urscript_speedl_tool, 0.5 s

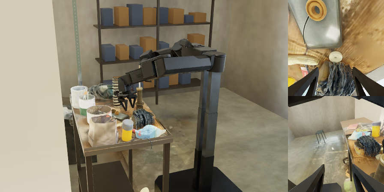R 69 577 1894, 34 20 -92, -94 16 -31, 49. L -91 694 1692, 16 98 -14, 65 1 76, 59. Camera 767, 0 34 94, 100 0 0

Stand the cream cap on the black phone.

speedl(in_tool([0.000, 0.000, 0.000, 0.00, 0.00, 0.00]), a=5) # right
rq_move(128) # right
speedl(in_tool([-0.013, -0.002, 0.034, 0.00, -0.06, 0.02]), a=5) # left
rq_move(101) # left
